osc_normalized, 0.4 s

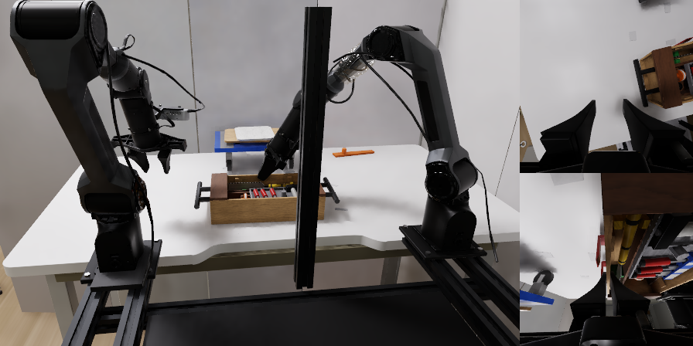R 299 13 65, 3 51 -86, -100 3 -2, 5. L 225 271 131, 34 -8 -94, -25 -97 -1, 43. Camera -617 126 475, 91 -10 -40, -11 -99 0

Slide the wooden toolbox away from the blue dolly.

[-0.031, -0.003, -0.002, -0.004, 0.002, 0.002, 1.00, 0.000, 0.000, 0.000, 0.000, 0.000, 0.000, 0.11]
